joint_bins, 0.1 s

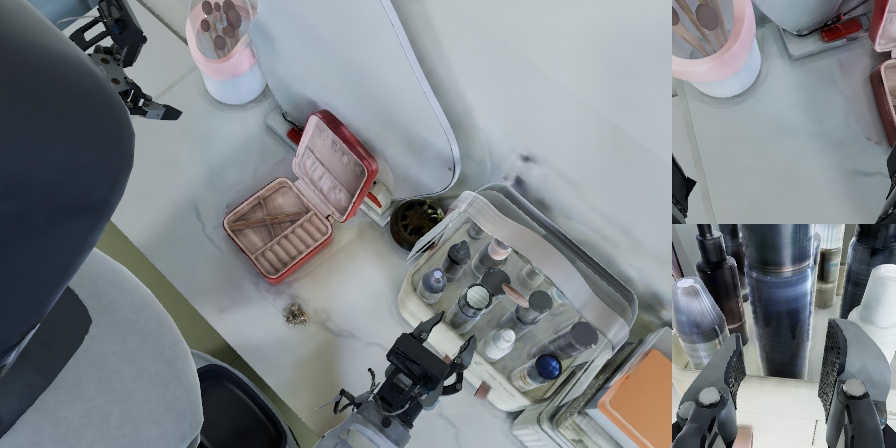R joints -118 -94 94 -118 -93 -11 -10, 387 -219 186, 100 10 0, 10 -100 0, 45. L joints 109 -80 -123 -134 50 -30 -61, 353 341 225, 78 -23 -58, -27 -96 1, 121. Camera 149 -224 1021, 26 25 -93, 70 -71 0

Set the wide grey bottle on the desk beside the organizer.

133 128 128 130 128 128 131 94 128 128 128 128 128 128 128 255
